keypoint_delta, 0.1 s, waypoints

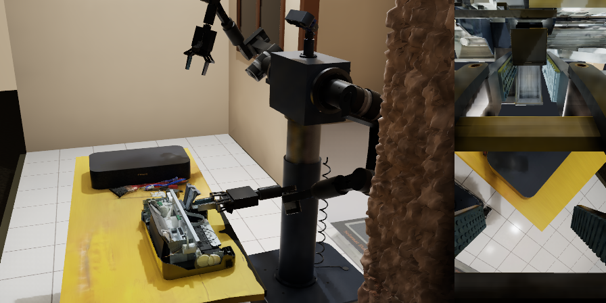R -149 437 2263, -27 96 -10, -83 -18 53, 84. L -96 781 1582, -95 3 -32, 32 0 -95, 30. Camera 873, 0 34 94, 100 0 0

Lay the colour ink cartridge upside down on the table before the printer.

R500500500 L515494506499502503502502495
